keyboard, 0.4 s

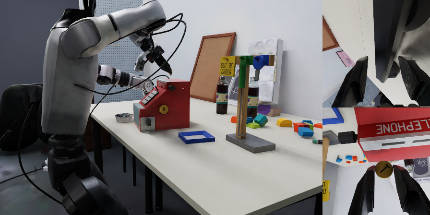R 26 45 936, 63 76 18, -20 -7 98, 25. L -19 227 1258, 35 69 63, -60 68 -41, 42. Camera 259, 0 19 98, 100 1 0

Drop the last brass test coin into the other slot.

R> a15 f8 w5 k2 q4 l3 x5
